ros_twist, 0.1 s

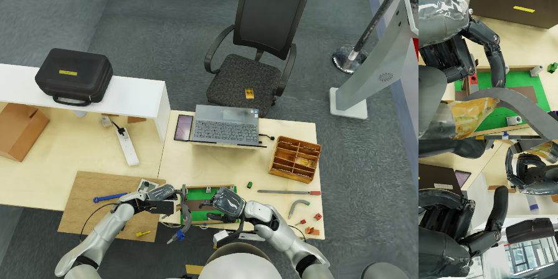R 301 58 328, -2 76 -65, 41 60 69, 33, tips 27 107 127, 18 146 136, 2 107 74, -19 110 78, -39 109 74. L 337 147 244, -37 -69 -62, -91 39 12, 12, tips 56 -118 110, 55 -138 127, 28 -105 68, 7 -114 72, -12 -119 68. Camera 74 43 1320, 46 1 -89, 5 -100 1

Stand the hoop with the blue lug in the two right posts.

right_twist: {linear: {x: 0.000, y: 0.000, z: 0.000}, angular: {x: 0.00, y: 0.00, z: 0.00}}
right_gripper: {position: 0.030}
right_thumb: {thumb_x: 0.000, thumb_y: 0.000, thumb_z: 0.000}
right_index: {index_x: 0.000, index_y: 0.000, index_z: 0.000}
right_middle: {middle_x: 0.000, middle_y: 0.000, middle_z: 0.000}
right_ring: {ring_x: 0.000, ring_y: 0.000, ring_z: 0.000}
right_little: {little_x: 0.000, little_y: 0.000, little_z: 0.000}
left_twist: {linear: {x: -0.008, y: -0.060, z: 0.026}, angular: {x: -0.10, y: -0.02, z: -0.17}}
left_gripper: {position: 0.000}
left_thumb: {thumb_x: 0.000, thumb_y: 0.000, thumb_z: 0.000}
left_index: {index_x: 0.000, index_y: 0.000, index_z: 0.000}
left_middle: {middle_x: 0.000, middle_y: 0.000, middle_z: 0.000}
left_ring: {ring_x: 0.000, ring_y: 0.000, ring_z: 0.000}
left_little: {little_x: 0.000, little_y: 0.000, little_z: 0.000}
